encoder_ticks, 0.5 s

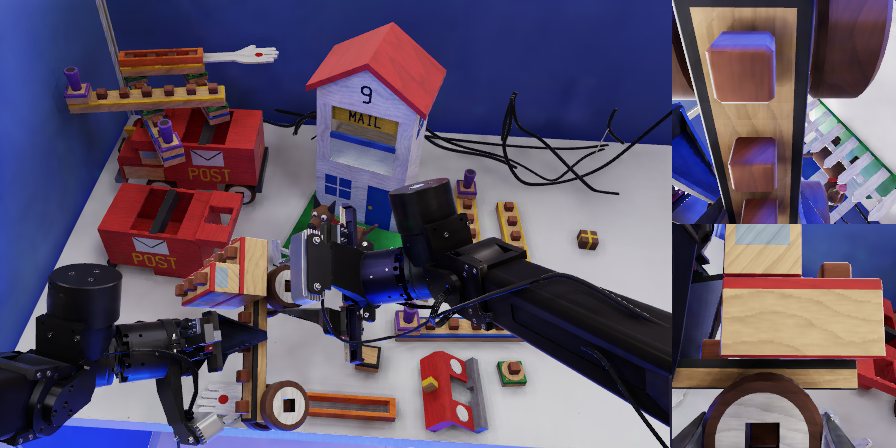R joints 25 110 80 -9 -46 -60, 409 18 162, 18 88 -44, 91 2 42, 51. L joints -16 97 45 21 46 146, 364 67 129, 35 -86 -38, 36 49 -79, 31. Camera 8 -6 701, 68 -4 -73, -2 -100 3
2336,3302,2958,1950,1522,1364,51,1862,3151,2560,2285,2568,3715,31

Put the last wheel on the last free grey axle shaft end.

2337,3301,2954,1950,1522,1366,9,1863,3155,2559,2275,2560,3710,0
